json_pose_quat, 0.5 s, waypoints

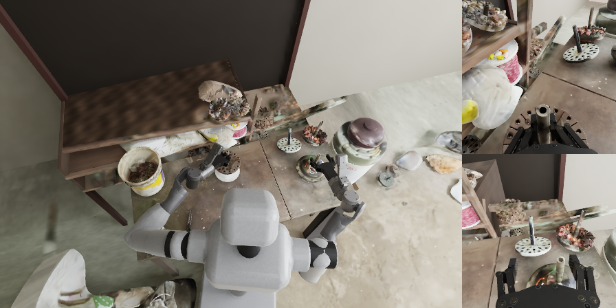R 466 -329 250, 92 27 -27, 28 -96 -2, 72. L 501 103 173, 75 -54 -37, -58 -81 1, 15. Camera -192 46 1324, 52 3 -85, 7 -100 1
{"right": {"position": [0.466, -0.329, 0.250], "rotation": [0.093, -0.789, -0.108, -0.598], "gripper": 0.072}, "left": {"position": [0.501, 0.103, 0.173], "rotation": [0.175, 0.789, -0.251, 0.533], "gripper": 0.015}}

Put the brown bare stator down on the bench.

{"left": {"position": [0.520, 0.071, 0.226], "rotation": [0.155, 0.777, -0.260, 0.552], "gripper": 0.000}}
